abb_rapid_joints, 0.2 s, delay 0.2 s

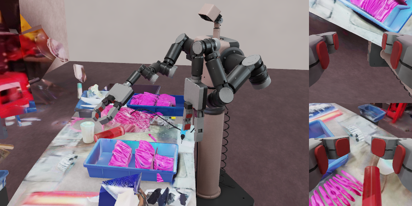R joints -46 116 -144 45 -14 -46 -134, 725 5 159, 74 35 -57, 41 -91 -3, 22. L joints -148 -73 115 -115 -73 147 -71, 343 412 202, 1 -3 -100, -2 -100 3, 106. Camera 996 1677 874, -32 -88 -34, -94 34 0
T_ROB_R: MoveAbsJ [-46.5,116.2,-144.2,45.2,-13.9,-45.6,-134.4], vmax, fine, tool0;
T_ROB_R: g_MoveTo 22.2;
T_ROB_L: MoveAbsJ [-148.4,-73.2,114.9,-115.4,-72.8,146.5,-71.0], vmax, fine, tool0;
T_ROB_L: g_MoveTo 105.8;

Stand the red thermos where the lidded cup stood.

T_ROB_R: MoveAbsJ [-50.2,114.2,-146.3,64.7,-9.0,-70.2,-137.6], vmax, fine, tool0;
T_ROB_R: g_MoveTo 95.9;
T_ROB_L: g_MoveTo 106.0;
